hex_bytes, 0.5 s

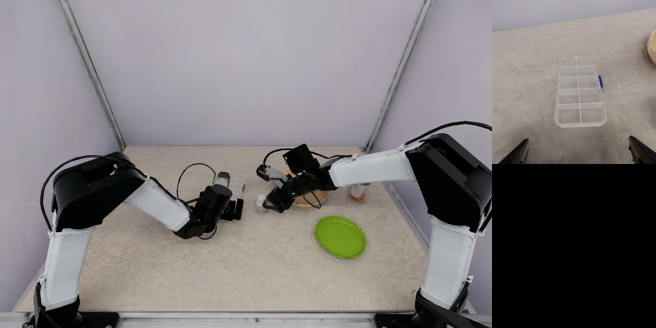R 81 578 528, -54 77 34, -54 0 -84, 66. L -68 610 555, 20 47 86, 97 2 -24, 91. Camera 653, 0 63 77, 100 0 0

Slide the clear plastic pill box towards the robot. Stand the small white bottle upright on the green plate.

801801A217FF808802488778839A42804800800000
